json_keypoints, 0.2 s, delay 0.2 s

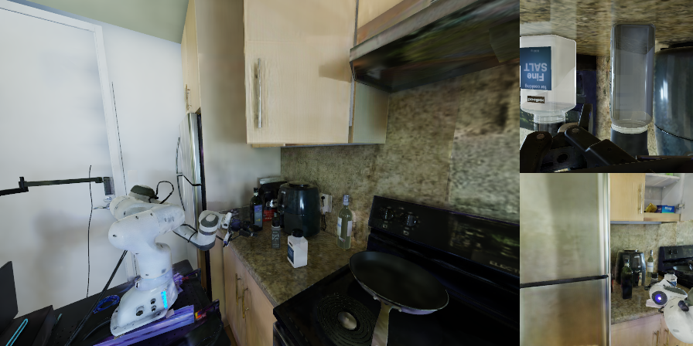R 506 -10 92, 72 -64 -28, 66 75 0, 86. Camera -41 -739 563, 61 78 -14, 79 -61 -1
{"arm": {"points": [419.9, 65.9, 125.4, 471.5, -50.0, 92.3, 541.3, 29.3, 92.0]}}

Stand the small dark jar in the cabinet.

{"arm": {"points": [458.8, 33.3, 118.2, 509.9, -82.8, 84.7, 580.1, -3.3, 84.1]}}
